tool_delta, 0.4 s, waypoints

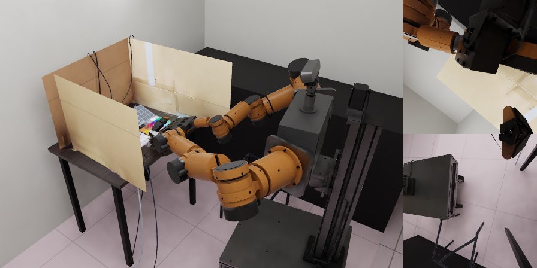R -130 1240 1682, 14 94 -30, 37 -33 -87, 150, tips -94 -45 167, -184 -206 115, -161 -230 108, -37 -90 43, -19 -109 35. L -195 1115 1702, 37 -33 86, 5 94 34, 151, tips -95 47 167, -184 208 114, -161 230 102, -37 91 42, -18 109 35. Base. Camera 1267, 0 56 83, 100 0 0

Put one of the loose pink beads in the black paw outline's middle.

R500500500500500500500t500500500i500500500m500500500r499500499l500500499 L499499497500500500500t501499500i501499501m501500502r500500500l500500499 B500500500
